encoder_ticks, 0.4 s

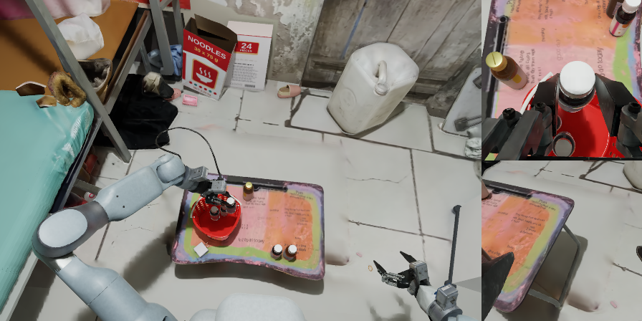R joints -133 50 110 121 53 -33 -51, 303 -457 289, 76 31 -57, 37 -93 -1, 101. L joints 118 42 -70 -95 -71 6 51, 473 94 248, 0 -64 -77, -100 1 -1, 29. Camera 57 42 1304, 49 2 -87, 8 -100 2
530,2618,3299,3425,2646,1672,1466,101,3392,2529,1256,969,1239,2122,2626,29

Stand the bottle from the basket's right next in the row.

530,2618,3299,3425,2646,1672,1466,101,3403,2566,1238,928,1247,2106,2618,14
